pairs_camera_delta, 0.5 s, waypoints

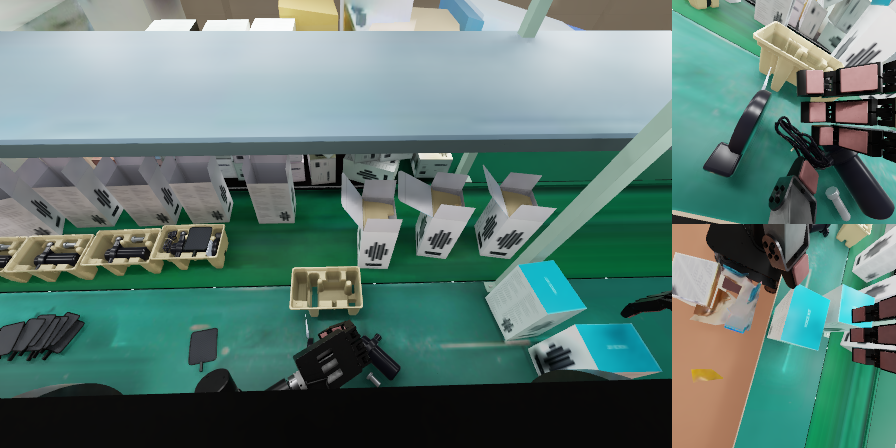R 679 271 577, -86 9 50, 44 -35 83, 100, tips -34 87 164, 25 194 214, 20 220 190, 21 239 159. L 14 371 809, 65 58 49, -25 78 -57, 9, tips -20 -99 157, -24 -130 147, -35 -133 110, -36 -139 76. Base. Camera 938, 1 -61 -79

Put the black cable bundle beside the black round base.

R: position x=+0 y=+0 z=+0 rotation rx=+0.0 ry=+0.0 rz=-0.1 grip=-1 thumb thumb_x=-1 thumb_y=+0 thumb_z=+0 index index_x=+0 index_y=+0 index_z=+0 middle middle_x=+0 middle_y=+0 middle_z=+0 ring ring_x=+0 ring_y=+0 ring_z=+0 | L: position x=-1 y=+11 z=+14 rotation rx=-0.7 ry=-1.1 rz=+0.3 grip=-1 thumb thumb_x=+0 thumb_y=+0 thumb_z=+0 index index_x=+0 index_y=+0 index_z=+0 middle middle_x=+0 middle_y=-1 middle_z=+0 ring ring_x=+0 ring_y=+0 ring_z=+0 | base forward=+0 left=+0 turn_left=+0.0
